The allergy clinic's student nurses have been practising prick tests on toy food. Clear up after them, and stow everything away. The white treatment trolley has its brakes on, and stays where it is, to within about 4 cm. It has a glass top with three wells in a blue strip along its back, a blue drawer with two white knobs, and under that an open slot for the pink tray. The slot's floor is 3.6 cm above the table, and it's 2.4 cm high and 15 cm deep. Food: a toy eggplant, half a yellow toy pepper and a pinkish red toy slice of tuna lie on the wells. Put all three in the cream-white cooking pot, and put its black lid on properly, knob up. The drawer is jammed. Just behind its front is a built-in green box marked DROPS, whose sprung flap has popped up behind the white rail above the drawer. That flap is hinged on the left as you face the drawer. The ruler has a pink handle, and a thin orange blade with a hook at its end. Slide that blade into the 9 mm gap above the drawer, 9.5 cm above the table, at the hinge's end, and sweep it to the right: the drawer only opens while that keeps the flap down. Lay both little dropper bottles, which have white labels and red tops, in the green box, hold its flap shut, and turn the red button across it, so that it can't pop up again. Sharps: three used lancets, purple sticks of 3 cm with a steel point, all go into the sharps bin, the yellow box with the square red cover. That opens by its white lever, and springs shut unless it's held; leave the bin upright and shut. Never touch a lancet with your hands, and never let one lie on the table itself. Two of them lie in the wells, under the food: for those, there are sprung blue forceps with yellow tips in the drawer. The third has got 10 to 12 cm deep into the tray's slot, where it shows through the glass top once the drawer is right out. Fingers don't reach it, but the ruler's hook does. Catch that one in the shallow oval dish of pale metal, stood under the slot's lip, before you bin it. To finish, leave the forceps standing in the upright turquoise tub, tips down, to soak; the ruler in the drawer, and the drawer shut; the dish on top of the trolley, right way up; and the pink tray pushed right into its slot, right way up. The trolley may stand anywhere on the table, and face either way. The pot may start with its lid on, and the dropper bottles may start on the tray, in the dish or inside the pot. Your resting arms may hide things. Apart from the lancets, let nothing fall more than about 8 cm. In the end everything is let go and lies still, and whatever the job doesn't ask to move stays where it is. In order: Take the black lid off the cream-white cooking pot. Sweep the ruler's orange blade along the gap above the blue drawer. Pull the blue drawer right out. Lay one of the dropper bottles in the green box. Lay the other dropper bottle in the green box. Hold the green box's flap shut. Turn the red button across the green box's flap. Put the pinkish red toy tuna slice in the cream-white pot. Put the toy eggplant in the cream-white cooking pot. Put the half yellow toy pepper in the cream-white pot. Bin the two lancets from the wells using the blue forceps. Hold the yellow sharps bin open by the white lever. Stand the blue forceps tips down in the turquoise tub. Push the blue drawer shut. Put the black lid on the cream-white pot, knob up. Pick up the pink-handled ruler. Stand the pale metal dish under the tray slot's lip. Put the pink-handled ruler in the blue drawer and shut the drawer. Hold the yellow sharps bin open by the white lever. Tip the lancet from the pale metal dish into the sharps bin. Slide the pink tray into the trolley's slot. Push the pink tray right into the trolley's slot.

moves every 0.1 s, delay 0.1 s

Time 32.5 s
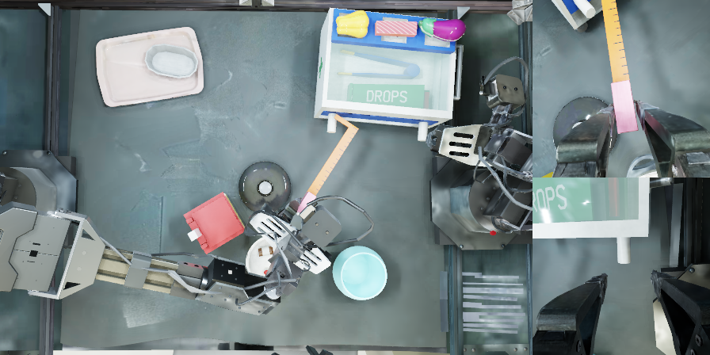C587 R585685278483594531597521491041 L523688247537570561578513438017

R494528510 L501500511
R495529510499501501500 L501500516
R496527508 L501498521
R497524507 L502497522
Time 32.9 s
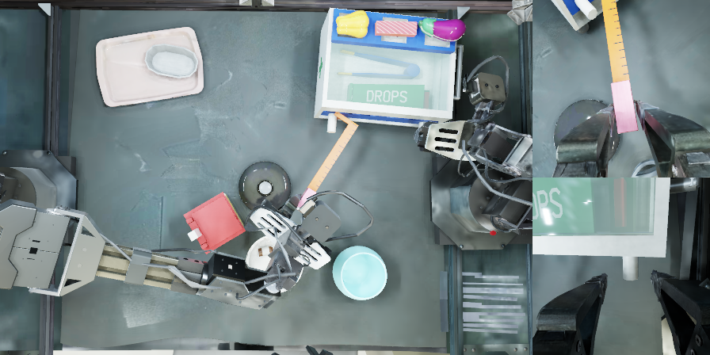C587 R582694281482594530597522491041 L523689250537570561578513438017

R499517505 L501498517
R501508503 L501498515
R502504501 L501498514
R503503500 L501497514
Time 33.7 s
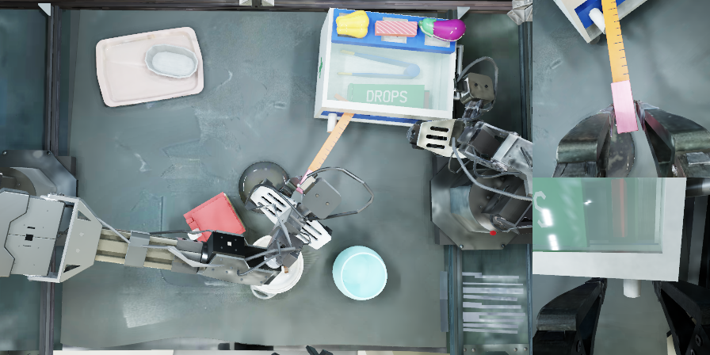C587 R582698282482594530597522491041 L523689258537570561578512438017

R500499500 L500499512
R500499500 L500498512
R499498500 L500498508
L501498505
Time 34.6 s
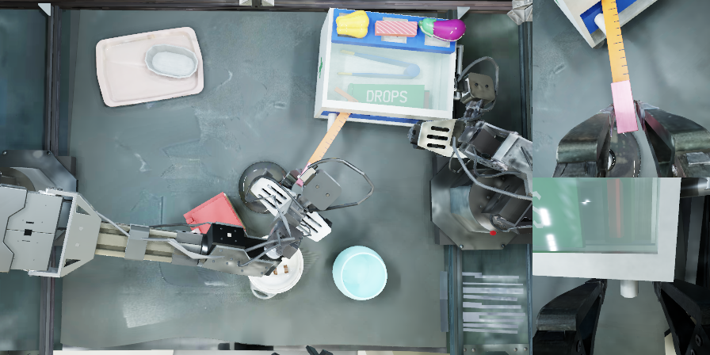C587 R583698282483594530597521490041 L523689261537570561578513438017

R498498501 L501498501
hold
hold
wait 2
R500500500501500501460 L510501501500502501490
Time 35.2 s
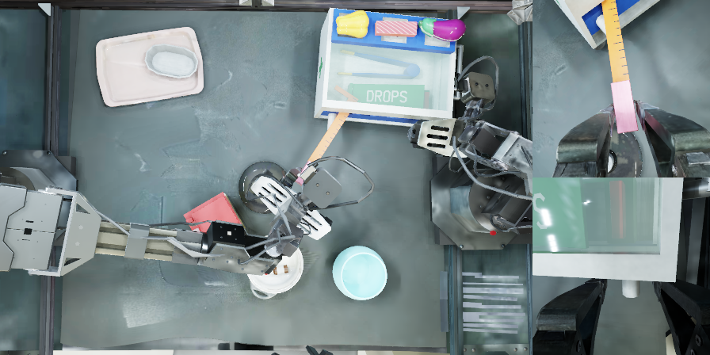C587 R582697282482594530597522490041 L523689262537570561578513438017

R500500500501500501460 L520504502500504501490
R500501500500500500473 L526507504500506501490
R500501500500500500484 L528510504501506501490
R499500500500500501484 L528512504501507501490
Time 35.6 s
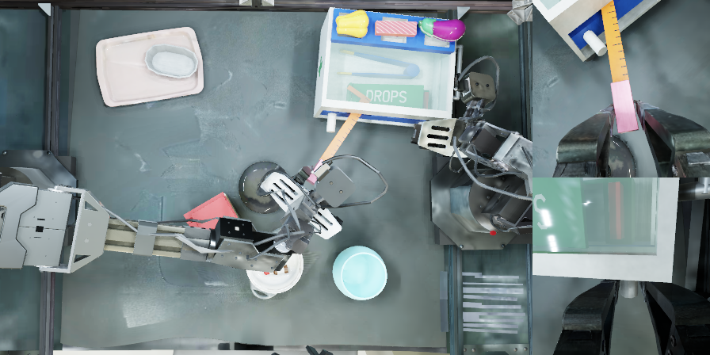C587 R582697282482594530597522490016 L531687262541570558574513433017

R499500500500500501484 L529511504500507501490
R500500500 L529511505500507501490
L529510504500506501490
L527511503500506501490
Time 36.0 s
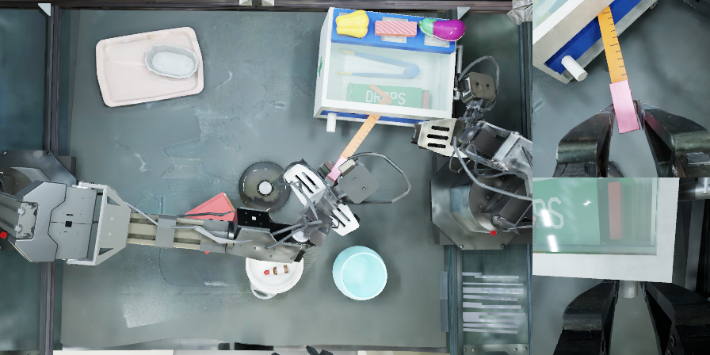C587 R582697282482594530597522491016 L540687264546570555568513427017

L523511502500505501490
L519511501500504501490
L511510500499503501490
L505511499
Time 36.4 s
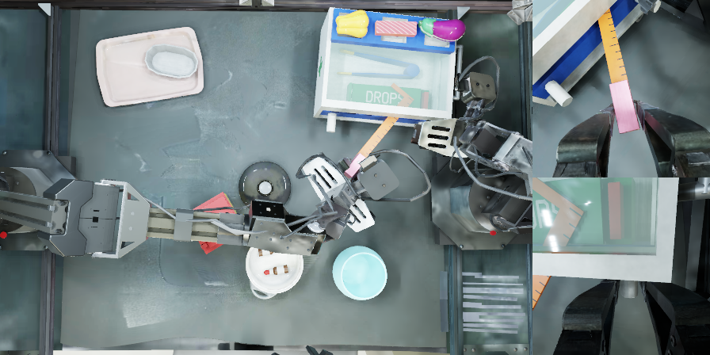C587 R582697282482593530597522491016 L547687265549570553564513424017

L502511499
L501512499
R499501496 L501512498
R499501493 L501511499
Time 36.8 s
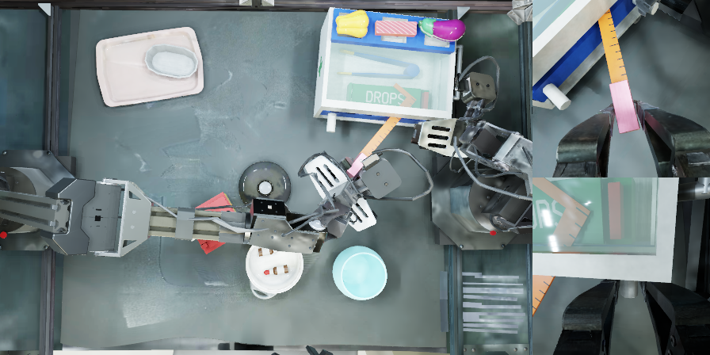C587 R582697282482593531597522490016 L547688265549570552563513424017

R499501490 L501509498
R499500489 L500504499
R499501488 L499502499
R499501488 L499500499
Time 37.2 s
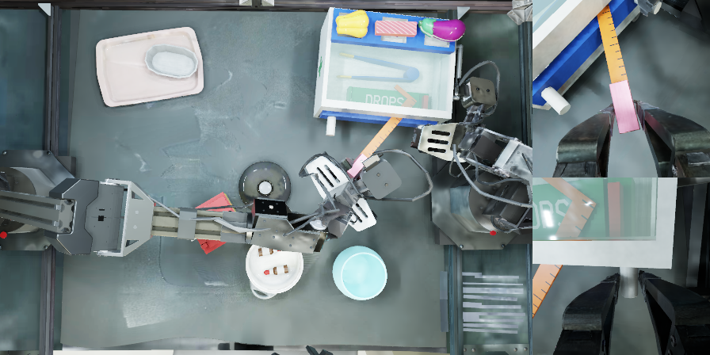C587 R582697280481593531597523490016 L548689265549570552563513423017

R499500490 L499498499
R500501494
R500500496
R501501497
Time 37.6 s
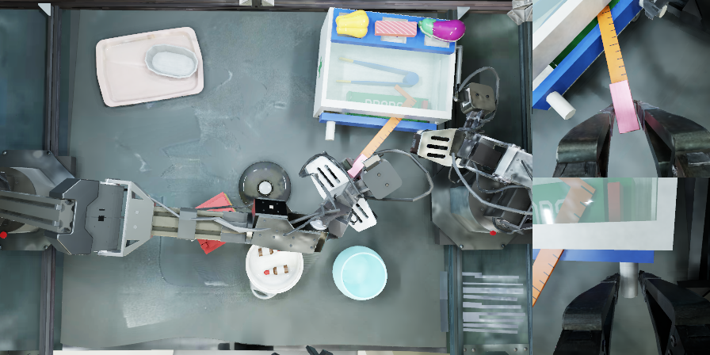C587 R582697278481593531597523490016 L548689265549570552563513423017

R501501497
R501501497
R501501498
hold
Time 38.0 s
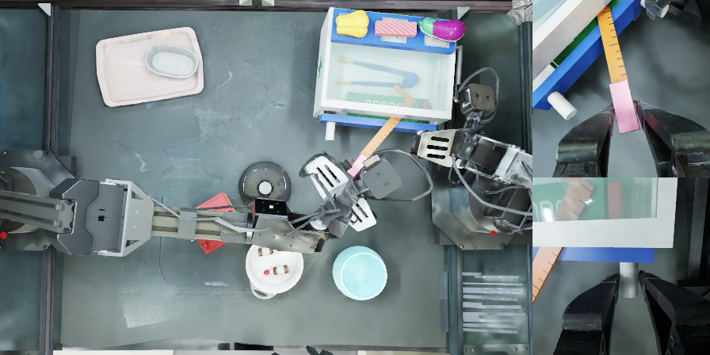C587 R582697278481593531597523490016 L547689265548571552563513424017

hold
hold
L491500487
L482499477
L476497467
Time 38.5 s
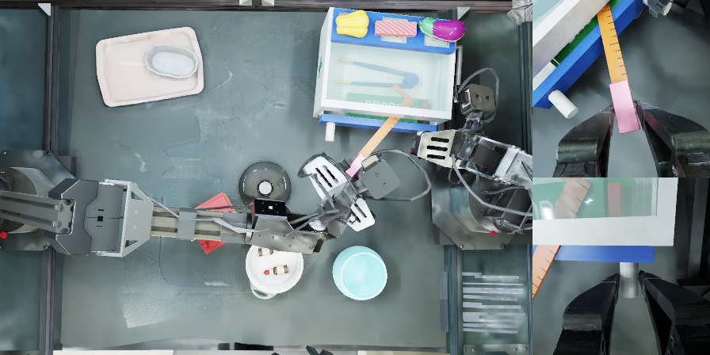C587 R582697278481593531597523490016 L546690264547571553564514424017

L474494460
L474492459
L474492461
L471490467501499499490
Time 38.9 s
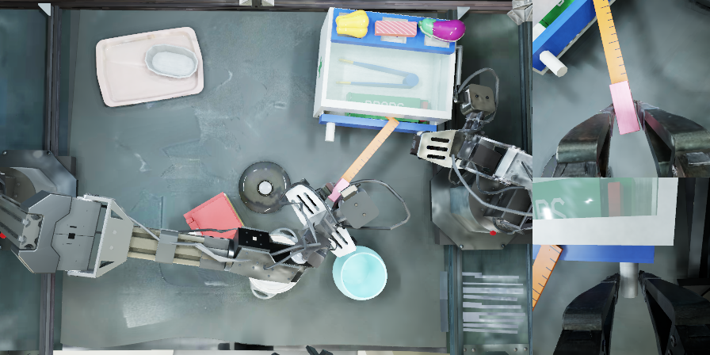C587 R582697277481593531597523490016 L538690252547571552563514424017

L468489472501497500490
L464485482501493499490
L461483491501490499490
L458483498501487499490
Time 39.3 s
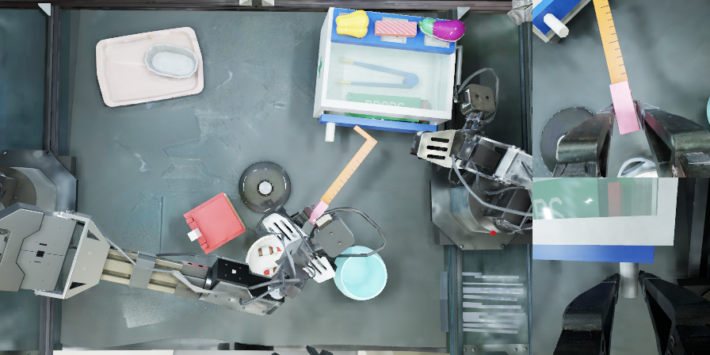C587 R582697277481593531597523490016 L525688242543571556569514429017

L457482500501487499490
L457483500501487499490
L457484500501487500490
R499500487 L459491509501486500490
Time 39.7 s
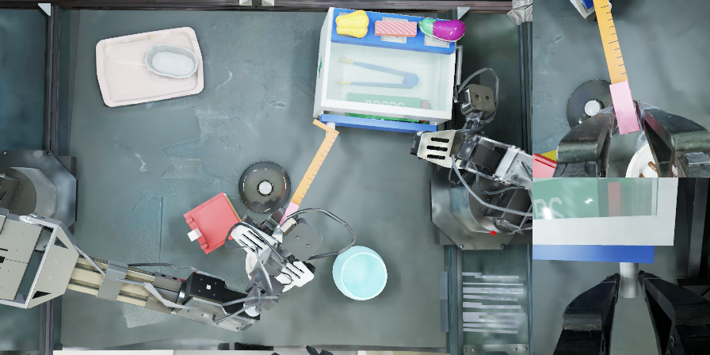C587 R582697277481593531597523490016 L511684243533570563580514442017

R498500474 L462496518501485500490
R497500466 L474505528501488500490
R497500465 L484510536501491500490
R497500466 L493516542501493501490
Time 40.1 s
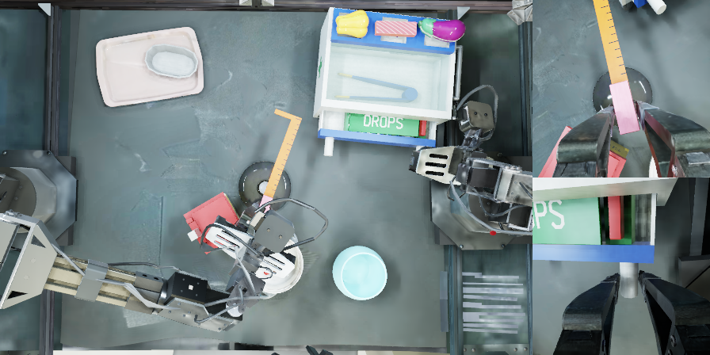C587 R581697267482594530597522490016 L502685249525570567587514453017

R497500466500500499490 L497519543501495501490
R498500478 L498515529501497501490
R498500477 L498518529501497502490
R498501474 L498522531501496502490
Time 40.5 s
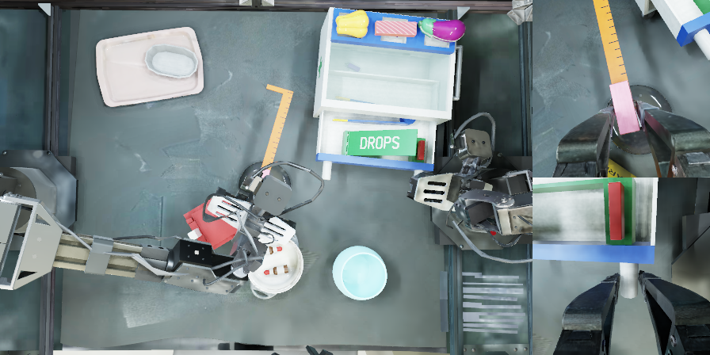C587 R580697257482594530597522490016 L503688260522570568589513457017

R497500466 L499526539501495502490
R497500465 L498527544501495503490
R497501465 L499525543501495502490
R497500465 L499525541501495502490
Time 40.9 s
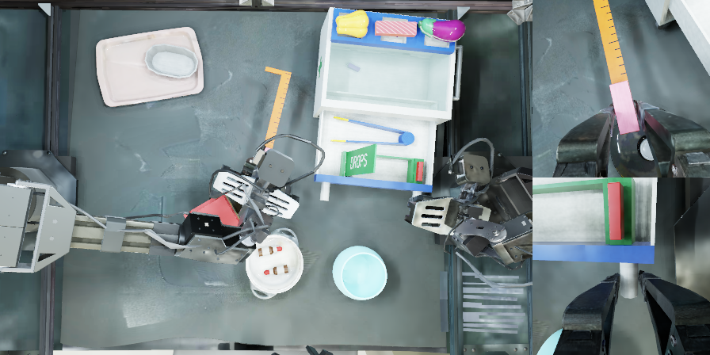C587 R578697245482594530597522490016 L504695272519571568592513462017

R498500477 L499525538501495502490
R499500491 L499523532501496502490
L500518525501497501490
L499517516
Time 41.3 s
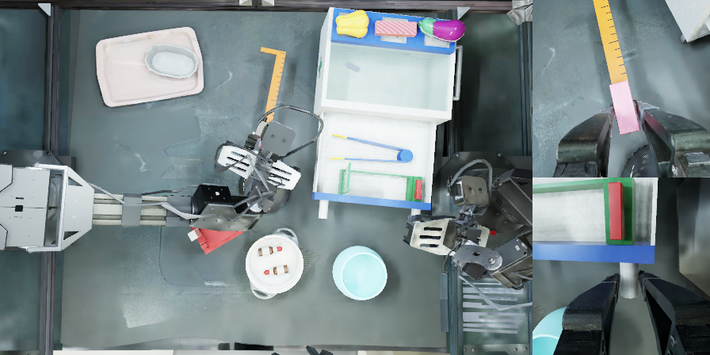C587 R578697239482594530597522491016 L504701282515571569593514466017

L498518511
L497518508
L496518507
L494514506
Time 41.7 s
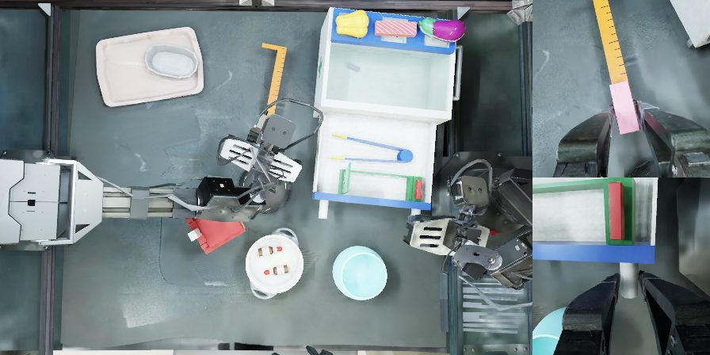C587 R578697239482594530597522491016 L505705286516570569593513466017

L494514505
L494514504
R501500501 L494516504
L494515504
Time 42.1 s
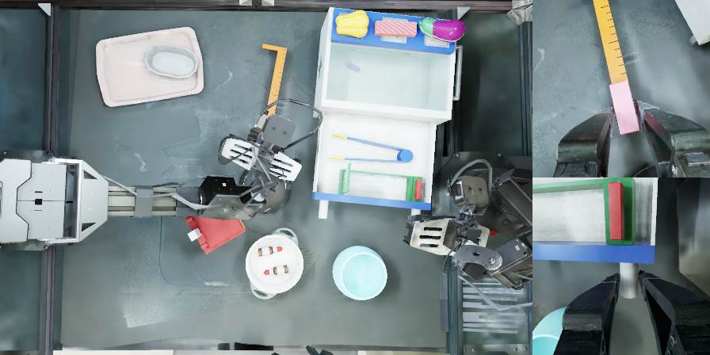C587 R578697239482594530597522491016 L505708286516570569593513466017

L493515504501499501490
L494511503
L493509504
L493509503
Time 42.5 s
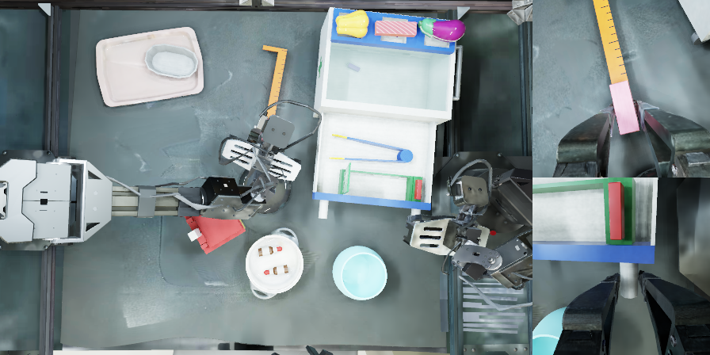C587 R578697239482594530597522491016 L506709286517570570593512466017

L493508503500499503490
L495506503
L496503502
L497503501
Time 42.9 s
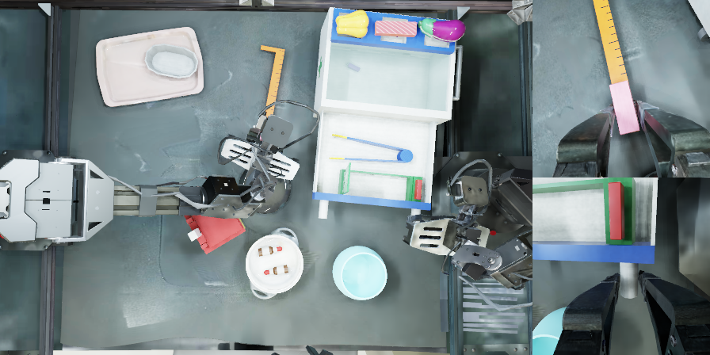C587 R578697239482594530597522491016 L504711287515570570593513467017

hold
hold
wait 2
R500500500500501500518 L501499499500500500514
R500500500500501500518 L500499500500500500513
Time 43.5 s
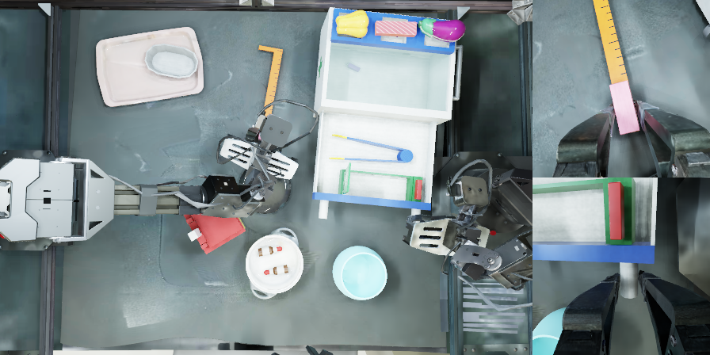C587 R578697239483594530597521490017 L504711287514570570593514467018

R500500501500500501515 L500500500500500500510
R497499501
R497498501
R498499501
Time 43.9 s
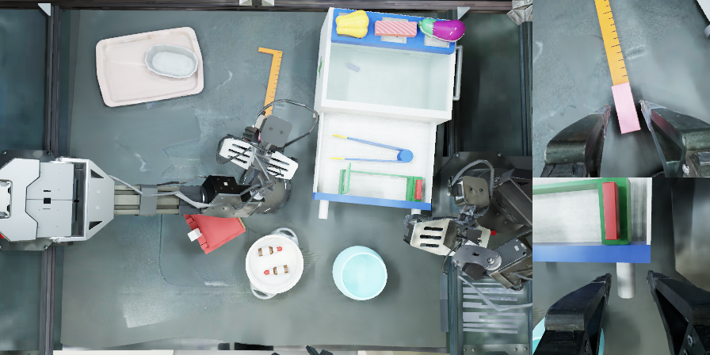C587 R578697239483594530597521489033 L504711287514570570593514467028

hold
hold
hold
L499486494500500499500
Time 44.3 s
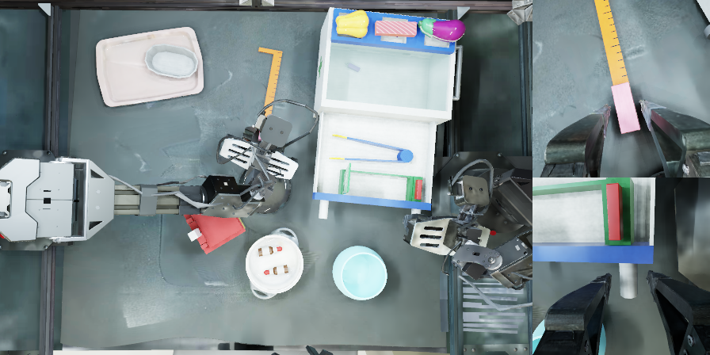C587 R578697239482594530597522489033 L504711287514570570593514467028

L498472489
L499472489
R500488495 L495471489496505501500
R500475490 L489471490491510505500
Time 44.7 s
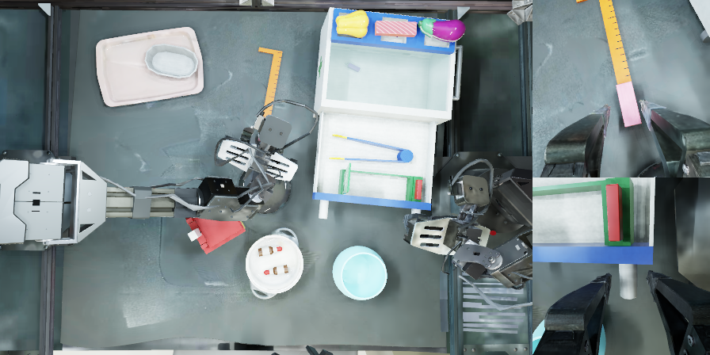C587 R578697240483594531597521489033 L502706285513571569593516466028

R490470487501492498500 L483470493488513507500
R481472486502484495500 L480470497487514507500
R473477488503481494500 L477471500487514506492
R469479490503481495500 L477473499486515504492
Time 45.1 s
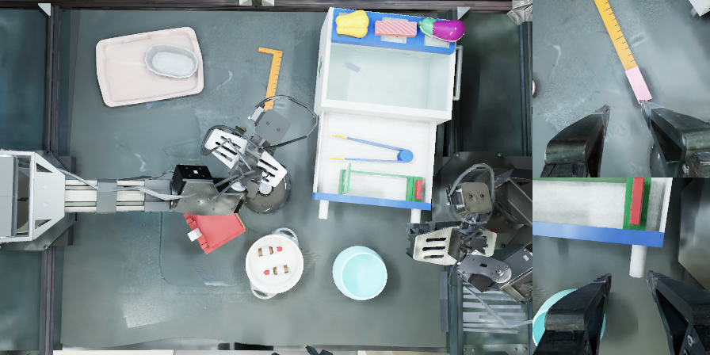C587 R574688236483594531599516507033 L496697283516582554582520446026

R465482490503480495500 L477472499487516502490
R464483490503480495500 L477472499487517500494
R462486490503480496500 L476472498489518497492
R461487490502480496500 L476472497490519495494
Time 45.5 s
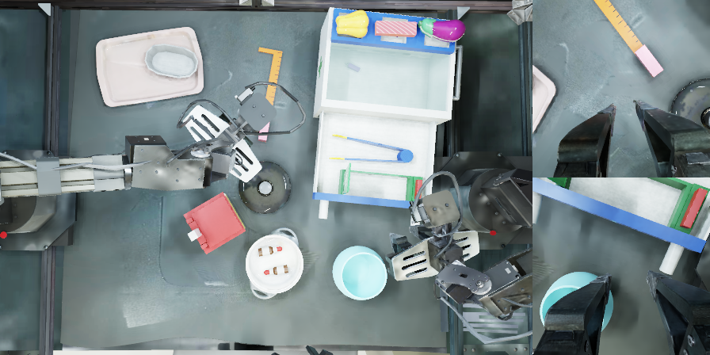C587 R564684233483593531594506533033 L487689282523590537566513426014

R460489490502480496500 L476472497491519493494
R460490490502480496500 L475473497492519492500
R460492490502480496496 L475473498495518490492
R460493489502480497500 L476473498497517488495
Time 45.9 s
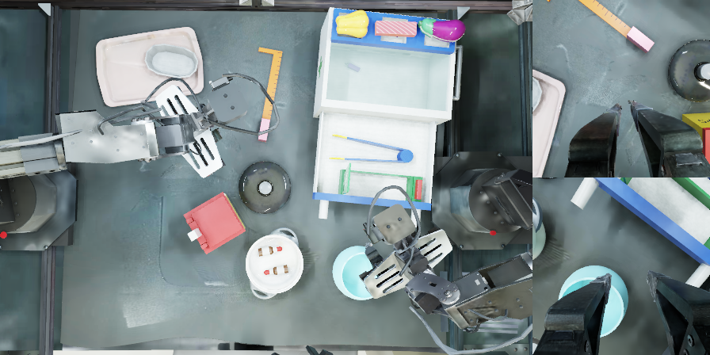C587 R553682231482594531584498554033 L480681282535591523548504412003

R459494490502480497500 L476473497499516486500
R459495490502480497500 L476474498501515485500
R459497490502480497500 L477475498504514484500
R460499490502480497500 L478476499506513483500
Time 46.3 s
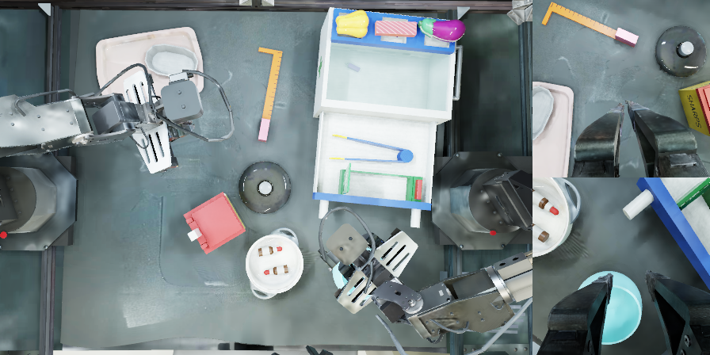C587 R541683227482594530566489574030 L471671281553584514526500404000

R460502490502479497500 L487485498503507489500
R460503491502479497500 L495495499500501495500
R461506491502480497495 L500502498
R462508492501480497495 L502502499
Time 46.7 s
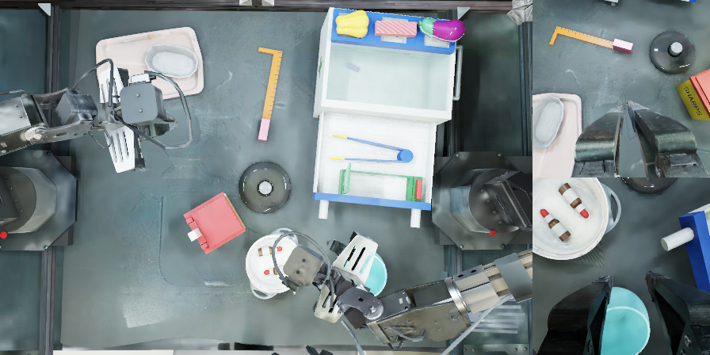C587 R528687224482594529539480590028 L466666281563576513518502402000

R464510492501480498500 L502501499
R465511492501481498500 L502502499
R475504494500488500500 L502502500
R478503494500489500500 L502504500
